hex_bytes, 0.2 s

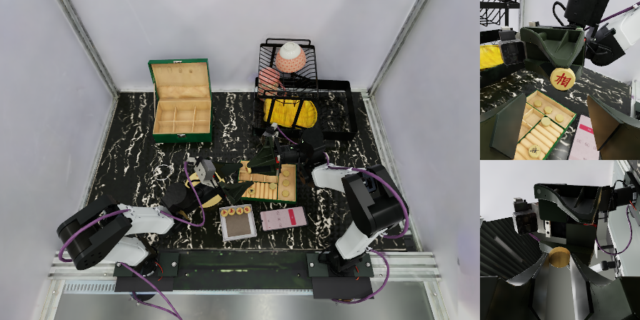R 23 716 396, -99 -1 -11, 1 97 -23, 25. L -1 736 383, 83 -25 49, 45 -20 -87, 72. Camera 950, -1 86 51, 100 1 0

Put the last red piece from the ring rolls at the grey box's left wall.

800800800800800800D447FC7FA7FA7FB7F5800244
